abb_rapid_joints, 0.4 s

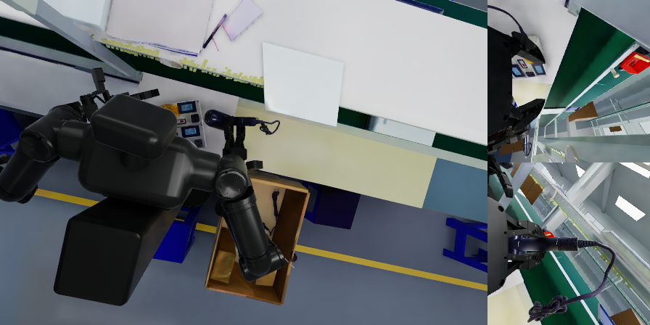R joints 75 -31 15 -123 -47 -44 12, 166 -213 309, 96 22 -18, 6 -77 -63, 34. L joints 56 32 12 -136 87 39 5, 196 124 235, 49 -66 -57, 13 -59 80, 90. Camera 103 -179 1401, -8 -10 -99, 24 -97 8
T_ROB_R: MoveAbsJ [74.6,-31.0,14.7,-122.5,-47.4,-44.1,12.0], vmax, fine, tool0;
T_ROB_R: g_MoveTo 33.7;
T_ROB_L: MoveAbsJ [56.2,32.4,12.1,-136.1,87.2,38.6,4.9], vmax, fine, tool0;
T_ROB_L: g_MoveTo 89.9;

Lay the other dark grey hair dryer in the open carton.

T_ROB_R: MoveAbsJ [87.8,-32.8,11.0,-126.9,-50.9,-50.9,12.3], vmax, fine, tool0;
T_ROB_R: g_MoveTo 0.0;
T_ROB_L: MoveAbsJ [56.9,32.4,13.0,-135.9,87.1,38.4,4.3], vmax, fine, tool0;
T_ROB_L: g_MoveTo 90.5;
